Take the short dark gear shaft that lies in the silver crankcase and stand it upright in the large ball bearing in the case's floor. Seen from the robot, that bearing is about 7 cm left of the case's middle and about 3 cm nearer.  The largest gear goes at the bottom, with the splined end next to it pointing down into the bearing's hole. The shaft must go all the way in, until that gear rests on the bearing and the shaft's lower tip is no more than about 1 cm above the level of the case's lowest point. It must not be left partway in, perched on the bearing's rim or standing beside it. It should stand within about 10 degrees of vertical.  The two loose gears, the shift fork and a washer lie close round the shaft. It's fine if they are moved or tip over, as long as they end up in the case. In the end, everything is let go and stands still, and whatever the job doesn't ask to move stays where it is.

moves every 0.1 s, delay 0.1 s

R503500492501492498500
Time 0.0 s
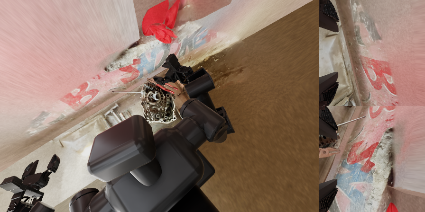C575 R496692361431559541552502585082e580675272 L355692234474559576594499533083e444667150

R506500485501485495500
R510503483502483493495
R510503484502483493495
R510504483501482493493
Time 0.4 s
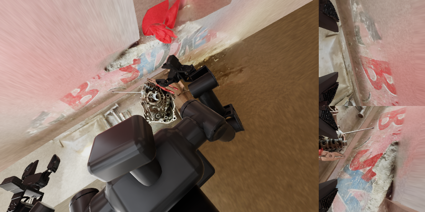C575 R498691355427563528534497594081e589669274 L355692234474559576594499533083e444667150

R509503484501482494495
R509504485502482494494
R509504486502483493500
R509504487502483493495
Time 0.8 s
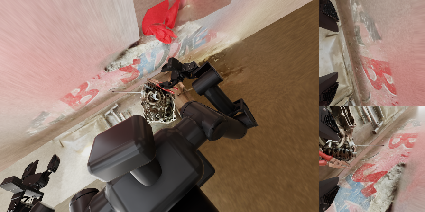C575 R501692348428568510507492599074e598660278 L355692234474559576594499533083e444667150

R508504487502482494500
R508505488502482494495
R508505488501483493500
R507505489502483493495
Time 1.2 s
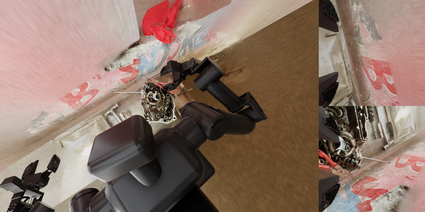C575 R503693343432573496484490598070e603653283 L355692234474559576594499533083e444667150

R506504490502482494500
R506505490501482494495
R506506490502482493500
R506506490502482493495
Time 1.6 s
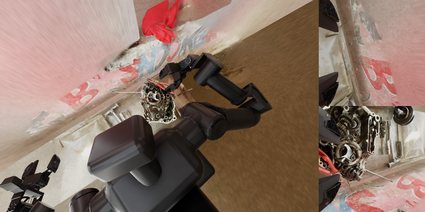C575 R506695338443580480456490589065e605646293 L355692234474559576594499533083e444667150

R505506490501482494500
R505506492501482494495
R505506493502482494500
R504506493502482494495
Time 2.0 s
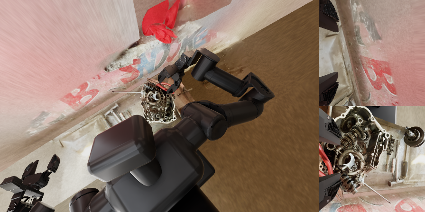C575 R508697334457585469433493574060e605640302 L355692234474559576594499533083e444667150

R504507493502482494500
R503507494502482494500
R503507494502482494500
R503507495502482493500
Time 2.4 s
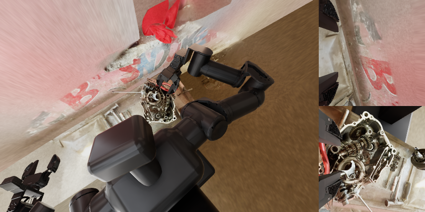C575 R509699331473589463416497554057e602633313 L355692234474559576594499533083e444667150

R504507495501482493500
R502504498501489496500
R502504499501491497500
R501505497501488496500
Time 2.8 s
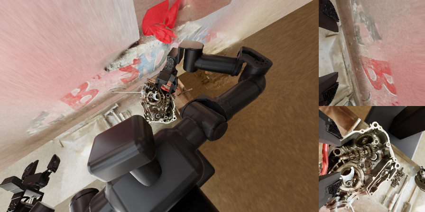C575 R510701329487591461407502536057e596622324 L355692234474559576594499533083e444667150

R502504498501488496500
R504505499501488495500
R504507498501488495500
R505507499501488495500e471473518
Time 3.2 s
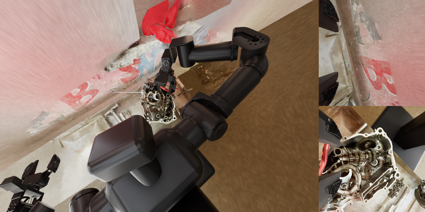C575 R510703329498592461402506520057e587606334 L355692234474559576594499533083e444667150

R503504498500494497500
hold
hold
hold
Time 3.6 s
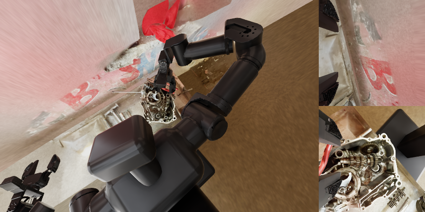C575 R511704329504593462401510512057e580600338 L355692234474559576594499533083e444667150

hold
R497510488
R495520478499501500500
R497523473
R500528480
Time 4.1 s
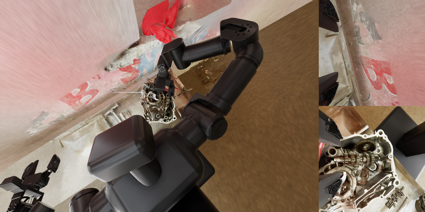C575 R510709323504592462401509513057e577600339 L355692234474559576594499533083e444667150

R501531486500500500500
R503529490
R502517495
R502514497
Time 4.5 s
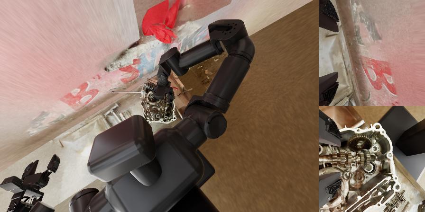C575 R510720318503592461401509514057e571601342 L355692234474559576594499533083e444667150

R501516499
R502516499
R501511500
R501509500
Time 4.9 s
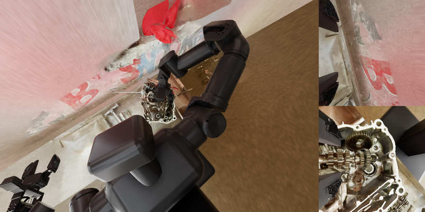C575 R510725317503592461401510514057e567603344 L355692234474559576594499533083e444667150

R501509500
R501508500
R500507501
R500506501
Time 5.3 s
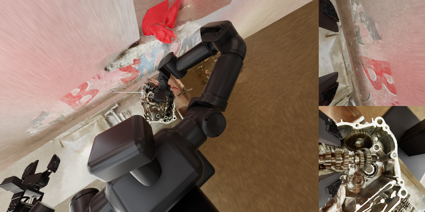C575 R511728316504592461401510514057e565604345 L355692234474559576594499533083e444667150

R501506501
R501506501
R500505501
R500502501
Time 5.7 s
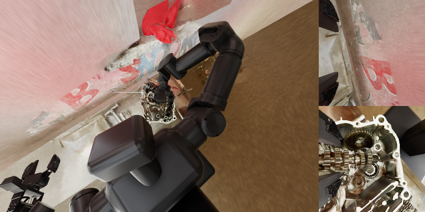C575 R511730316504592461401510514057e564605345 L355692234474559576594499533083e444667150

hold
hold
hold
R500500501500500500460
R500500501500501500460
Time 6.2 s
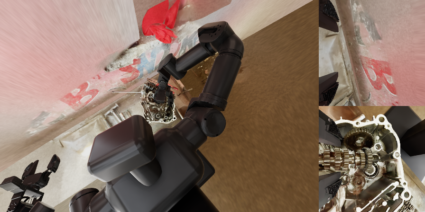C575 R511731316504592461401510514053e564605345 L355692234474559576594499533083e444667150

R500500500500501500460
R500501500500500500460
R500501500500500500460
R500500500500500500460
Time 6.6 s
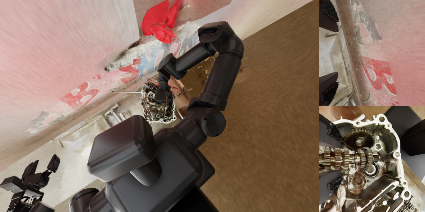C575 R511730316503592461401509514047e564605345 L355692234474559576594499533083e444667150

R499494500
R499487500
R494477500501496503490
R490472500502493506490
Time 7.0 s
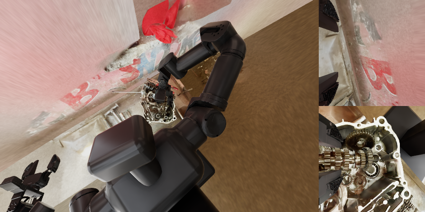C575 R511728317504593462401510513047e566604344 L355692234474559576594499533083e444667150

R486474500503489510490
R486479500504485512490
R487484499505484512490
R487487499505485512490
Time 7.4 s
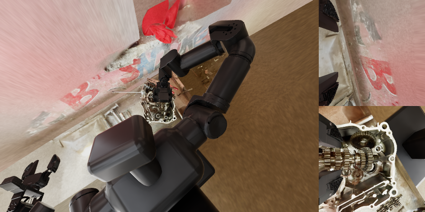C575 R507720318498595468400496497047e572602342 L355692234474559576594499533083e444667150

R487490497504485511490
R488491497504485511490
R489492497505485512490e512504494
R489492496505485512490
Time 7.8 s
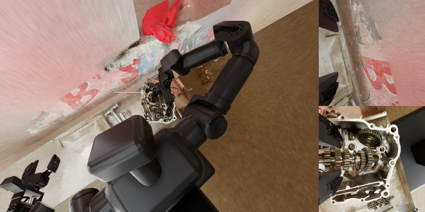C575 R503717318489596473405482474047e576602340 L355692234474559576594499533083e444667150

R490492494504485512490
R490492495504485512490
R491492495505485512490
R491492494505485512490
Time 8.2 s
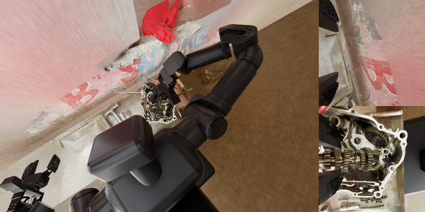C575 R500715317479595477417470453047e581604338 L355692234474559576594499533083e444667150

R492492492504485512490
R492492492504485511490
R493492493505485511490
R493491492505485512490e519521484
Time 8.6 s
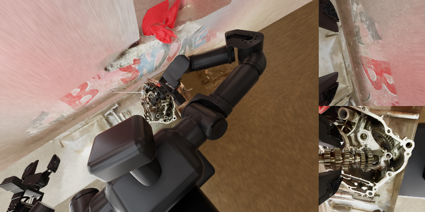C575 R498713315469593478435463434047e587608334 L355692234474559576594499533083e444667150

R493492491504486512490
R493491492504486513490
R494492492505485512490
R494491492505485512490
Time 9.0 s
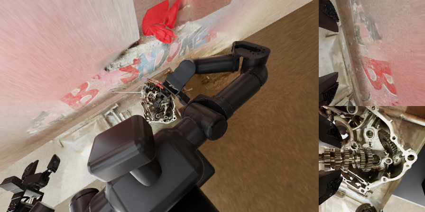C575 R498712313460588476457459420047e594618327 L355692234474559576594499533083e444667150

R494491491505485513490e515531474
R495492491505486513490e515531471
R495492491505486512490
R497492491505485512490
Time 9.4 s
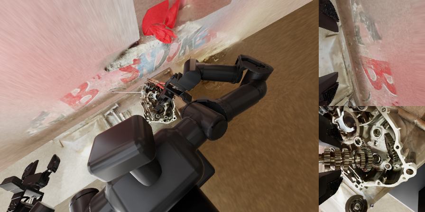C575 R497711310452584474479460411047e600628318 L355692234474559576594499533083e444667150

R499493489505485512490
R499493488505485512490
R499494487504485512490
R501495488504485512490
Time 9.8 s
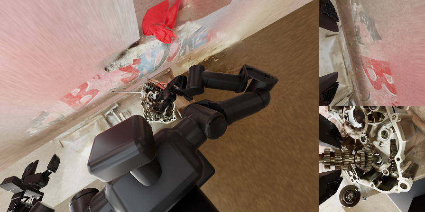C575 R497710307445578469505466406047e605631309 L355692234474559576594499533083e444667150

R502496488504485512490
R503497489504486512490
R503498490505486512490
R504498490505486512490
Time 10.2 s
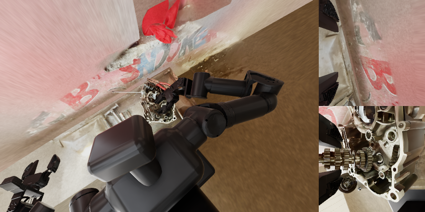C575 R499709303440570460533477409047e609628302 L355692234474559576594499533083e444667150

R503498490504486511490
R503499493503489509490
R502499494503491507490
R502499494503491507490
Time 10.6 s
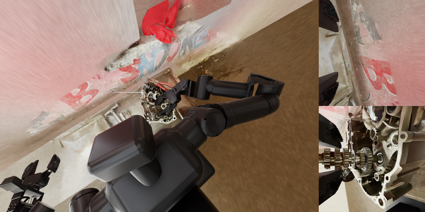C575 R501709300439564454551488415047e610628300 L355692234474559576594499533083e444667150

R501498494503490508490
R501498495503490508490
R500498498502494506490
R498497499501498503490
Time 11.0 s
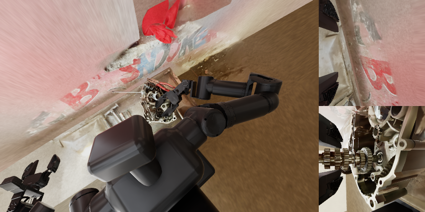C575 R502710298439561449562495422047e610628302 L355692234474559576594499533083e444667150

R497497500e499496505
R497496500e499496505
R497495500
R496495500
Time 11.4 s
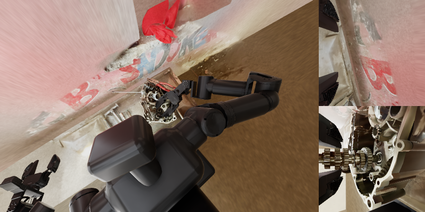C575 R503710298440560448563497423047e609627303 L355692234474559576594499533083e444667150

R496496500
R498497500
R499498500
hold
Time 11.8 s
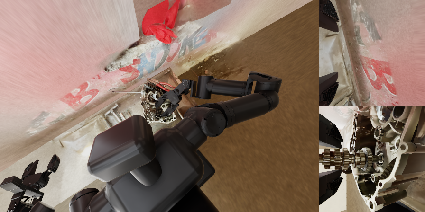C575 R502709298439560448563498423047e609627303 L355692234474559576594499533083e444667150

hold
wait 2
R497503497498499502490
R494507495497499505490
R497512496497499505490
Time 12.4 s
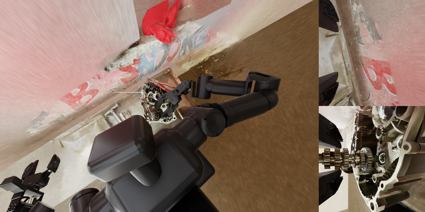C575 R501709297438557447564498423047e608627304 L355692234474559576594499533083e444667150

R500515498498499504490
R501513500
R501511500
R501509500
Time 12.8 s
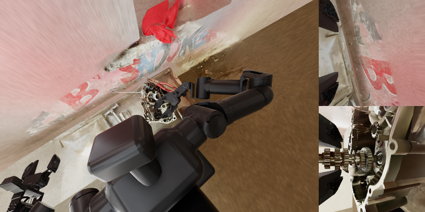C575 R500714296435553445565499424047e606630308 L355692234474559576594499533083e444667150

R501508500e496501507
R501510501e495502507
R501512500
R501509500
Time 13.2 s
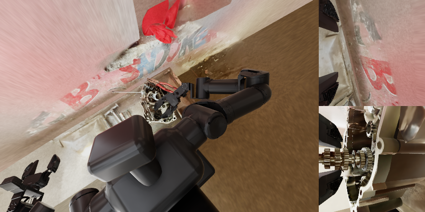C575 R500717296436553445565499424047e605631310 L355692234474559576594499533083e444667150

R501507500
R500506500
R501507500
R500506500
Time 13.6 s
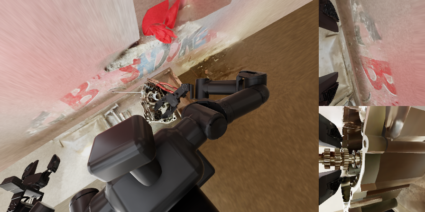C575 R501720296436553445565499424047e604633310 L355692234474559576594499533083e444667150

R500507500
R500507500e497502503
R501505500e497499505
R501502500
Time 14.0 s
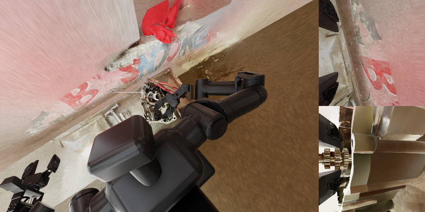C575 R500722296435553445565499424047e603634310 L355692234474559576594499533083e444667150

hold
hold
hold
R501501500500500500514
R501501500500500500511
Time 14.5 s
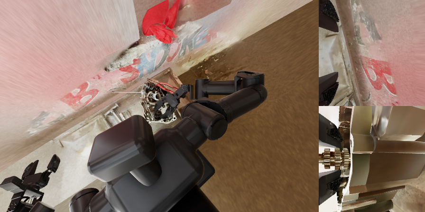C575 R500722296435553445565499424047e603634311 L355692234474559576594499533083e444667150

R501501500500500499510
R502504500
R502503500
R502502500
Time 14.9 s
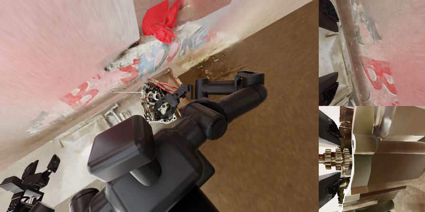C575 R500722296436553445565499424057e603634311 L355692234474559576594499533083e444667150

R501502500
hold
R505495504
R508489507
R514481511500500500513
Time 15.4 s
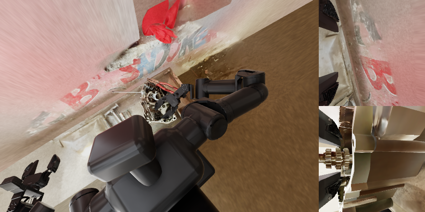C575 R502721297436553445565499424057e603632311 L355692234474559576594499533083e444667150

R518476514500500501513
R520474516500500500523
R520473517500501500517
R511483511500501500512
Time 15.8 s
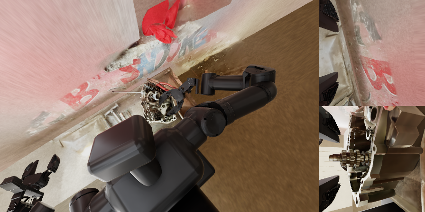C575 R509712303436553444565499424073e606624310 L355692234474559576594499533083e444667150

R503494505500501500505
hold
hold
hold
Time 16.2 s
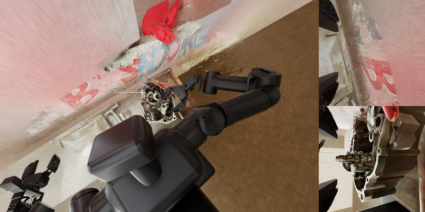C575 R511709305436553445565499424082e609624306 L355692234474559576594499533083e444667150

hold
hold
hold
hold
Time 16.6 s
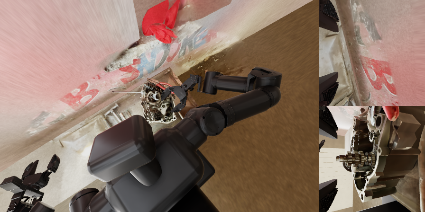C575 R510709305435553445564499424082e609624306 L355692234474559576594499533083e444667150

hold
hold
hold
hold
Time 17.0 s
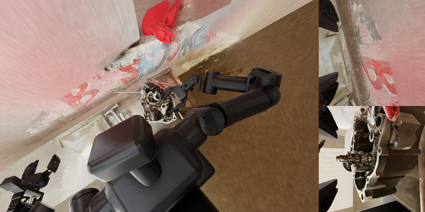C575 R510709305435553445564499424082e609624306 L355692234474559576594499533083e444667150

hold
hold
hold
hold
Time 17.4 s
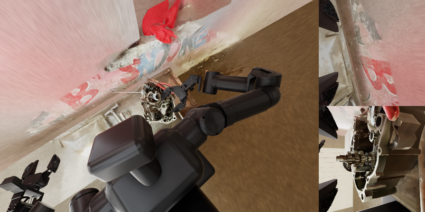C575 R510709305435553445564499424082e609624306 L355692234474559576594499533083e444667150

done
